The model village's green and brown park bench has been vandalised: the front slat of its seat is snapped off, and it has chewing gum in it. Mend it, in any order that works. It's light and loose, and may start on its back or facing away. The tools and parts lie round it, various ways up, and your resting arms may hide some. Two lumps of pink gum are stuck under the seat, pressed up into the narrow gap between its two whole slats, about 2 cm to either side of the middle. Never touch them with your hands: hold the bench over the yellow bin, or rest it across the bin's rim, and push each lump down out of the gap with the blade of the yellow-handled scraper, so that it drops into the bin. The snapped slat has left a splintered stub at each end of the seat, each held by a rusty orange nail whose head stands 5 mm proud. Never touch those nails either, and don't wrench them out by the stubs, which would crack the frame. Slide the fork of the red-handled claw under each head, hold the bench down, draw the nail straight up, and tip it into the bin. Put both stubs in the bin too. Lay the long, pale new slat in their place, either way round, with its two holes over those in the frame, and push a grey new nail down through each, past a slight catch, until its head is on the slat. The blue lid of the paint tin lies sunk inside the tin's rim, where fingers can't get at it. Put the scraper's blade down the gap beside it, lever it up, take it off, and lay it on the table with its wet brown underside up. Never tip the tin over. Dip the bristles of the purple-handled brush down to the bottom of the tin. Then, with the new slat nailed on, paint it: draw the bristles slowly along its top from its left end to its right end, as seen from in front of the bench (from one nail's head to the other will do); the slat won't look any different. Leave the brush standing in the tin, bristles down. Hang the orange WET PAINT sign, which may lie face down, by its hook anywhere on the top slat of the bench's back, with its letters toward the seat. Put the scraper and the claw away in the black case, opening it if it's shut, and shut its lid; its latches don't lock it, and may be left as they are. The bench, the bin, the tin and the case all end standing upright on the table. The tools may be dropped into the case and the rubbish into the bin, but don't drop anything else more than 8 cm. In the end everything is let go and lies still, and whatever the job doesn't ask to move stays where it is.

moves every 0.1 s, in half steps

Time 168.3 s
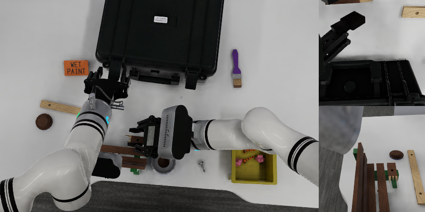C576 R486727286426567508511499599027e574636250 L477709319510567574401500514047e418648243

hold
hold
R500504500
R500506500
R498506500
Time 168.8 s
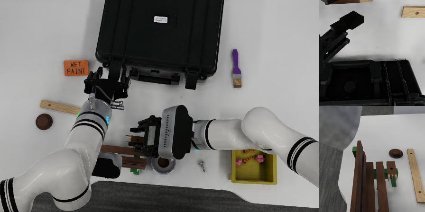C576 R487728286427567508511499599027e574636250 L477709319510567574401500514047e418648243

R496506498
R496506498
R498504498
R498504498
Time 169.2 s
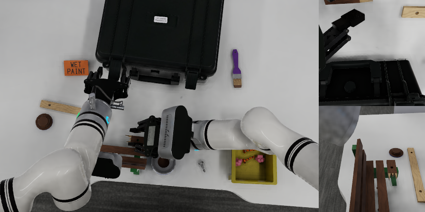C576 R486729286427567508510499599027e573637249 L477709319510567574401500514047e418648243

R498504498
R496504498
R498504498
R498504498
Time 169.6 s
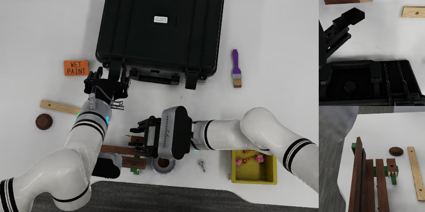C576 R486730286427567508510499599027e572638249 L477709319510567574401500514047e418648243

R498504498
R498504498
R498504498
R496504498
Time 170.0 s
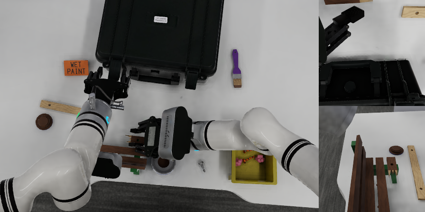C576 R486731286427567508511499599027e571639249 L477709319510567574401500514047e418648243

R496504498
R498500498
R498500498
hold
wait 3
